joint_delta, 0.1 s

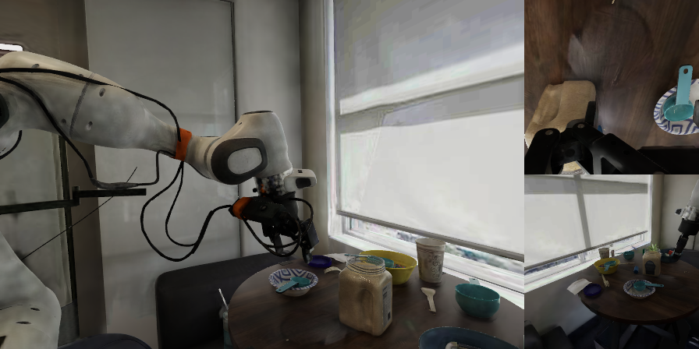R joints 5 -21 -5 -132 2 127 -14, 512 11 166, 28 7 -96, -26 97 0, 89. Camera 156 -546 398, 45 89 -5, 89 -45 -3

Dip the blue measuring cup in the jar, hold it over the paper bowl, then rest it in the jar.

R523520511500515523482500
